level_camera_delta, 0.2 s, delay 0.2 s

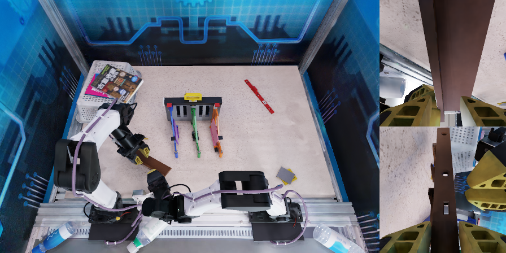R -148 873 283, -41 28 87, -19 -96 22, 23. L -192 853 339, 40 85 -33, 60 3 80, 25. Camera 970, -1 87 49, 100 1 0

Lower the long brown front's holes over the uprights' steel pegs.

R514500498483492512486 L511465516540554495499
